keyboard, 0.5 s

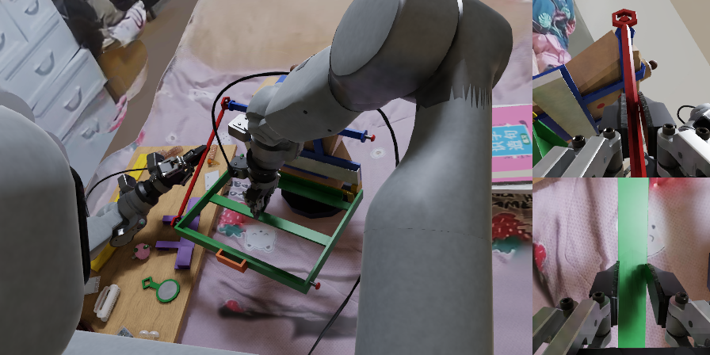R -175 718 539, -28 96 4, 52 11 85, 24. L -288 631 678, 89 -34 30, -22 -91 -36, 10. Camera 860, -16 74 66, 98 22 0

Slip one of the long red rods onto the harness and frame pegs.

R> x24 L> d8 s5 x10
